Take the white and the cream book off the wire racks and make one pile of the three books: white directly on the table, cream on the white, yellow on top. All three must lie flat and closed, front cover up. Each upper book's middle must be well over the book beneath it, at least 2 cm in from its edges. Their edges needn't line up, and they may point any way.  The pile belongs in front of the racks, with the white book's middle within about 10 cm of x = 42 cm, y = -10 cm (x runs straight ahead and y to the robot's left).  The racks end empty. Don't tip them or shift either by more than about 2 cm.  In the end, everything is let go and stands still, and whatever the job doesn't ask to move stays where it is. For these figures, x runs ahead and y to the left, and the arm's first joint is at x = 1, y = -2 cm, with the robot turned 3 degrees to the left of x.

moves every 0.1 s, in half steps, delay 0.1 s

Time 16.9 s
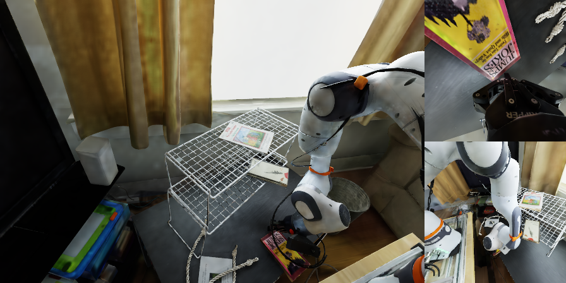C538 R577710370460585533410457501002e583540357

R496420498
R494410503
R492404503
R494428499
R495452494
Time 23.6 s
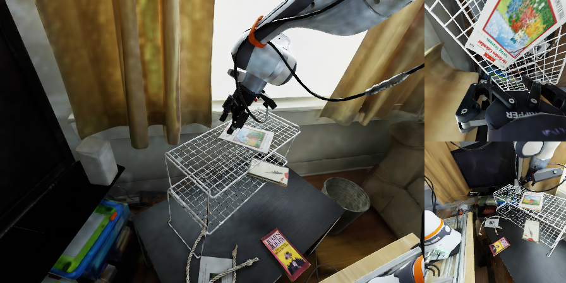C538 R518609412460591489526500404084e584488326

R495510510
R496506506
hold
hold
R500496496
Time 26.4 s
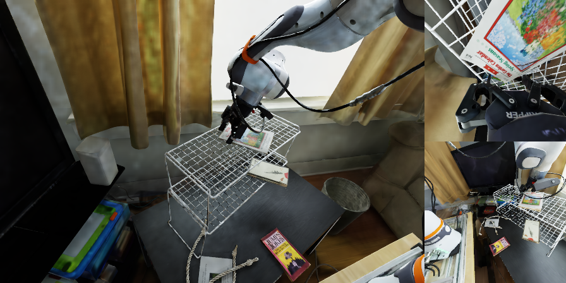C538 R518621413460591489529502404084e581494331

R491508507
R496506504
R500504504
hold
hold
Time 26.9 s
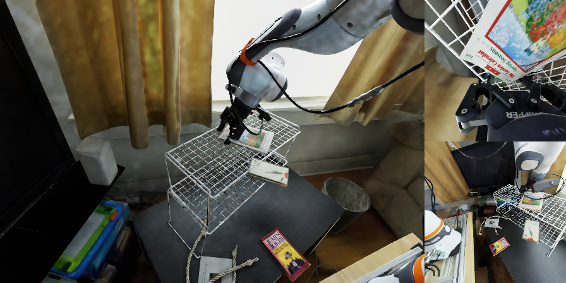C538 R517623414459591491528503404084e581494331

hold
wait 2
R506498502
R514498505
R521498512500502498500
R525498516500504498500
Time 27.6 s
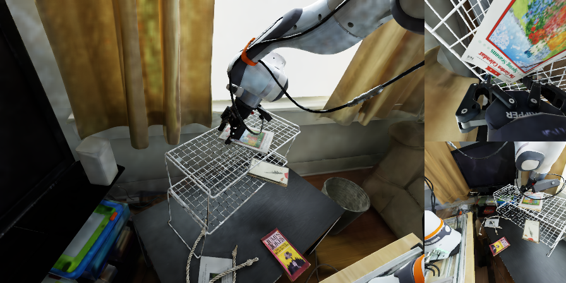C538 R518623414458590491528503404084e581494332

R526498520500506498500
R528500524500510498500
R530500529500512498500
R530500531500512498500
R529500533500514498500
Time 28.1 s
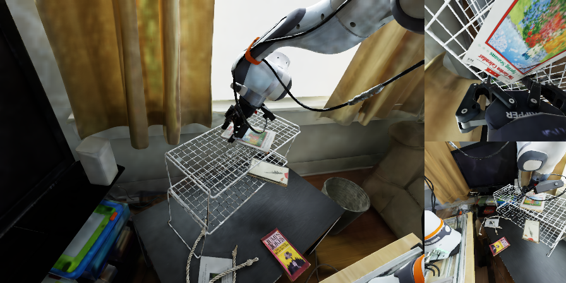C538 R522622418458590493524504403084e583494332

R527502532498514498500
R527502532498514498500
R527504532498516498500
R527506534498516498500
R527506534498516498500
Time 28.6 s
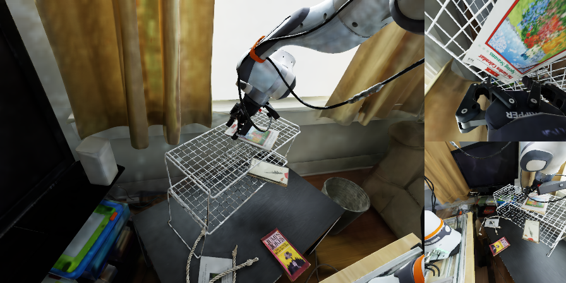C538 R526622423457590496517504402084e584495333

R527506534498516496500
R527506534498516496500
R527506534498516496500
R527506534498516498500
R527506534498518498500
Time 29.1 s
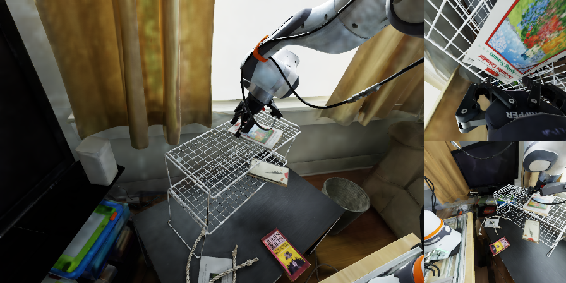C538 R530622427457590499510504401084e584496335

R527506534498518498500
R527506534498516496500
R527506534498516496500
R527506534498516496500
R527506536498516496500
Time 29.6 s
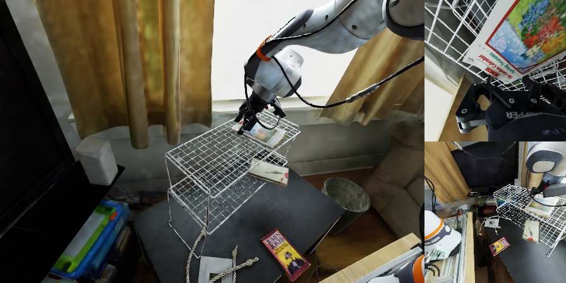C538 R534622432457590503503504400084e585496336

R527506536498516498500e507512515
R527506536498516498500e509512517
R527506534498516498500
R525506534498516498500
R523506532498516498500
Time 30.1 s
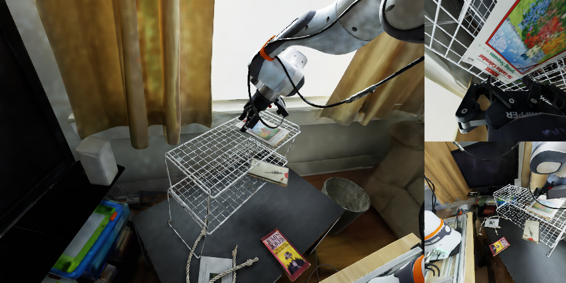C538 R539622437457590506495504400084e586498338

R523506532498516496500
R523506534498516496500
R523506534498516496500
R527506534498516496500
R529506535498516496500
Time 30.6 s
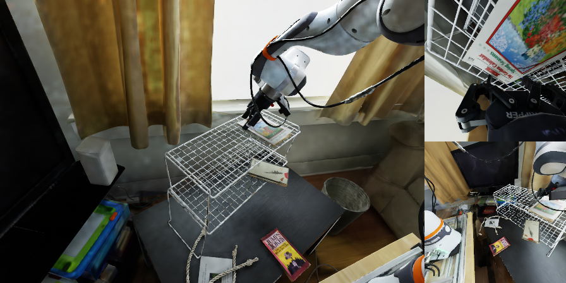C538 R542622442457590509487504401084e587499339

R529506535498516496500
R529506535498516498500
R527506532496516498500
R528504530496518498500
R526504522496524498500
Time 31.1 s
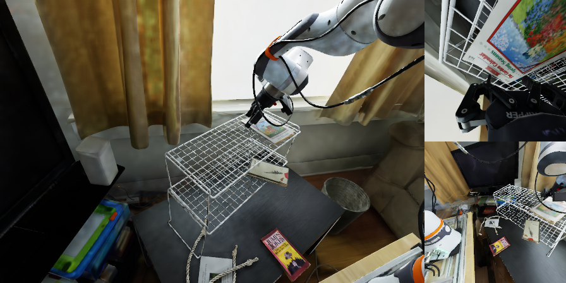C538 R547622446458590512480504402084e588500340

R525502514494528498500
R526502502494528498500
R529502492494528498500
R534502481496526498500
R537502467496524498500
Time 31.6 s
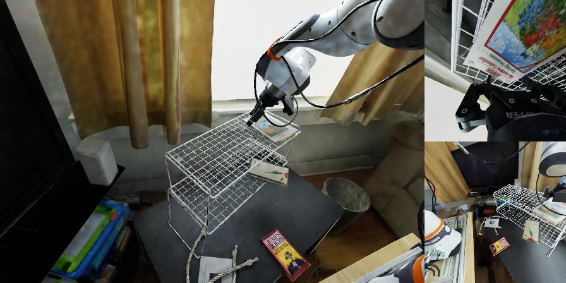C538 R550622449459590516467502406084e588500341

R542498457494522498500
R544498450494522496500
R545496446492522495500
R543496443492520497500
R539494443494520498500
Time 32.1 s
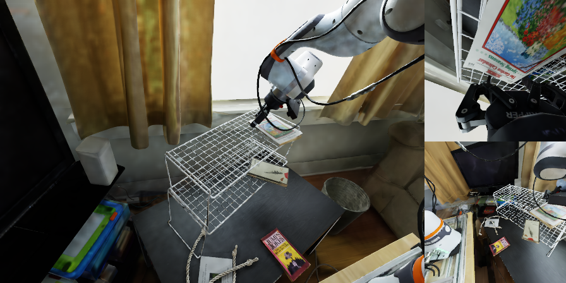C538 R556623446461590521456502410084e589497338

R539492443494520498500
R530492452494516498500
R519490459494512498500
R508466471496508500500
R502444478496506500500
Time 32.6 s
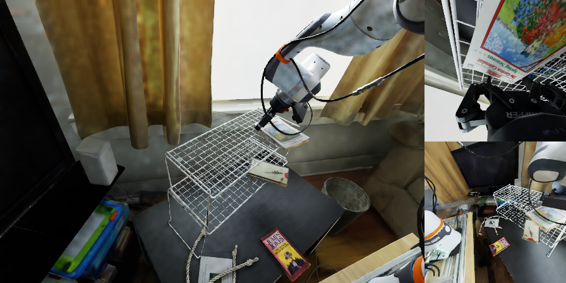C538 R560623442463590522450501413084e590494335

R498424482496506500500
R496414480
R496432476494502498500
R500456472494502498500
R505480470492502497500
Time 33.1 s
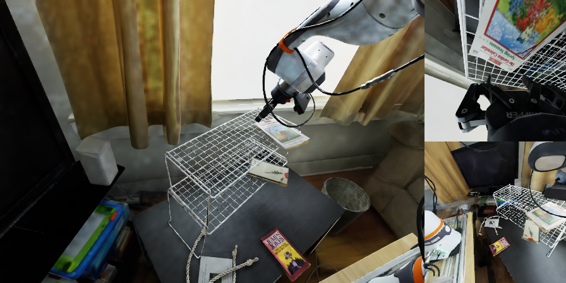C538 R558612443463590525448502414084e591490331

R506492470492500497500
R508496473492500497500
R506494474492500497500
R504490480494502499500
R501490486
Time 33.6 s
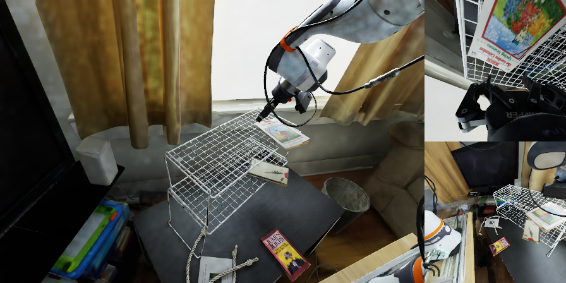C538 R559612440464591522448500414084e591489330

R501492492
R500496496
hold
hold
R500504504
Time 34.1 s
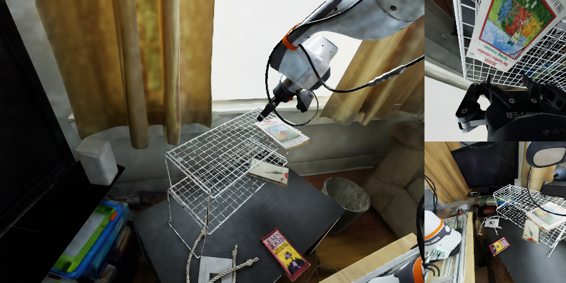C538 R559610439464591522448499415084e591487328

R500502504
R500502504
R500502504
R500502504
R500502504
R500502504
R508498497494512503500
R517494487487526509500
R524490478483538515500
R526484472481544516500
R525478466480546518500
R523474462480546520500
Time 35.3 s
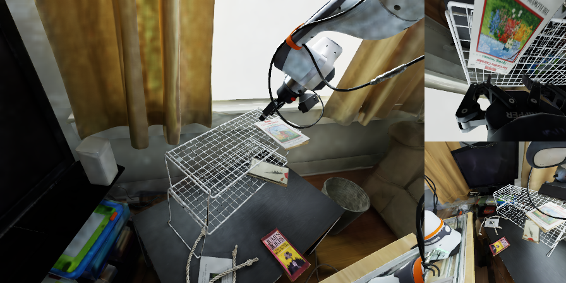C538 R563610437464591521433490426084e592487327

R521472460480548522500
R521472460480548522500
R521472460480548522500
R521472460480548520500
R521474462480548520500
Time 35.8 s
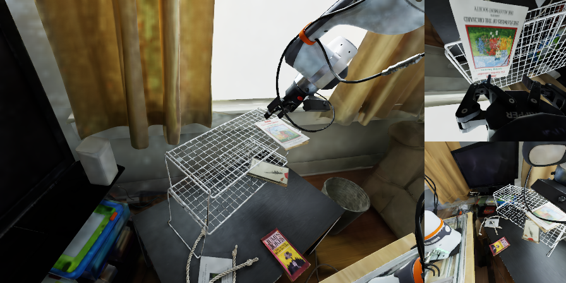C538 R568607432460589520417474451084e595483323

R521474462480548520500
R521474462480548522500
R523474462480548522500
R523474462480548522500
R523474462482548523500
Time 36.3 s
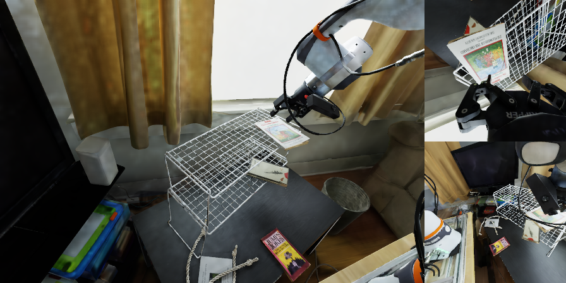C538 R574605426457588521410459485084e599479318

R523476462486546525500
R525478462490546527500
R529484462495544530500
R533488461499544530500
R535494461505542533493
